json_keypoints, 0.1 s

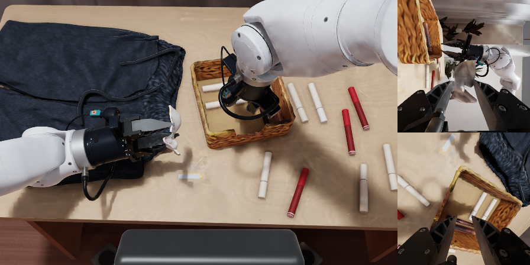R 492 -79 101, 18 8 -98, 77 61 19, 27. L 391 62 155, 14 -98 13, -2 13 99, 38. Camera 8 3 851, 48 1 -88, 0 -100 -1
{"right": {"points": [470.3, -88.6, 218.3, 473.8, -93.0, 96.2, 510.0, -64.4, 105.2]}, "left": {"points": [374.3, 180.4, 139.0, 390.0, 66.2, 183.6, 391.2, 58.8, 125.6]}}

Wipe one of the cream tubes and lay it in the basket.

{"right": {"points": [450.6, -97.7, 219.4, 452.0, -104.4, 97.2, 486.1, -71.8, 105.2]}, "left": {"points": [374.2, 180.4, 138.9, 390.2, 63.8, 164.4, 390.7, 61.2, 144.6]}}
